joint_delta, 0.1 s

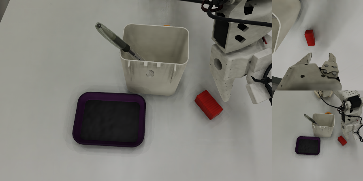R joints -17 40 -45 77 99, 290 94 67, 30 9 -95, -39 92 -3, 38. Camera 434 -44 384, -42 0 -91, 3 100 -2

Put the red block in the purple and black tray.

R516553426526549499
